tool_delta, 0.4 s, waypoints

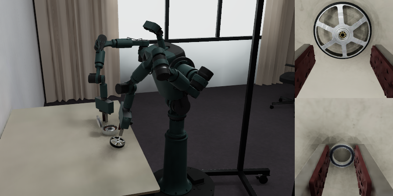R -276 822 1833, 0 100 -1, 68 -1 -74, 20. L -148 746 1517, -26 95 15, 15 19 -97, 45. Base. Camera 844, 0 34 94, 100 0 0

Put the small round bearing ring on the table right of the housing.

R500500508500500500491 L500500500500500500501
